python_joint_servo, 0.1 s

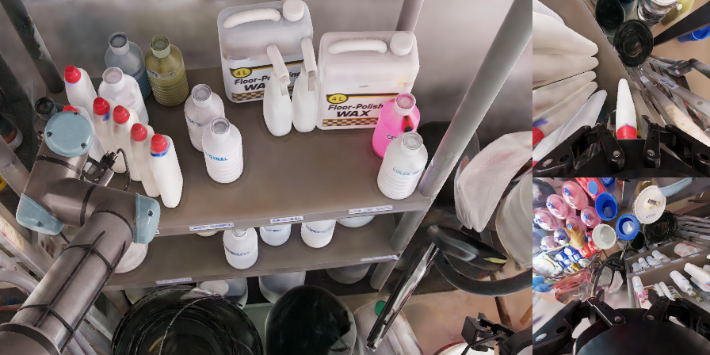R joints 46 -127 110 -95 -69 -42, 379 -318 532, 50 1 -87, -3 100 0, 88. L joints 92 -79 114 -130 -70 -76, 516 506 220, 7 34 -94, -98 19 0, 65. Camera 86 -46 1546, 38 11 -92, 28 -96 0
right.servo_j([0.795, -2.212, 1.915, -1.656, -1.209, -0.729])
right.gripper.move(0.088)
left.servo_j([1.601, -1.374, 1.992, -2.273, -1.230, -1.327])
left.gripper.move(0.065)

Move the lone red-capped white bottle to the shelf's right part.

left.servo_j([1.604, -1.369, 2.001, -2.288, -1.230, -1.324])
left.gripper.move(0.026)
